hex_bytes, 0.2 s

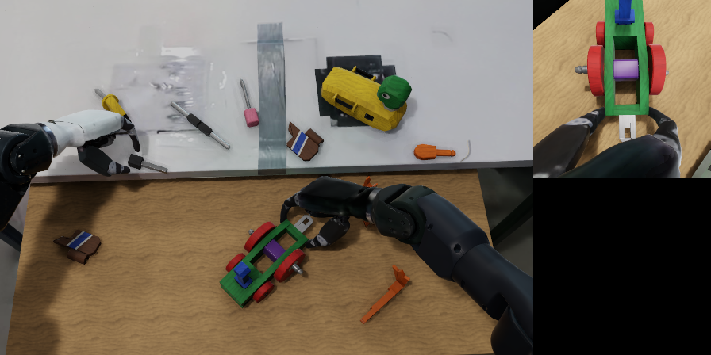R 55 938 327, -36 87 -34, -69 0 72, 52, tips 0 96 172, 1 165 187, -13 98 116, -31 103 119, -51 105 116. L -227 867 433, 61 77 -20, 31 1 95, 33, tips 36 90 175, 37 141 185, 37 94 119, 53 96 115, 70 102 111. Camera 905, 0 91 42, 100 0 0

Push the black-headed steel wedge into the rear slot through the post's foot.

800800800800800800FB580080080080080080080080080080080080080080080083C8257D17DA8447E189A800800800800800800800800800800800800800800800
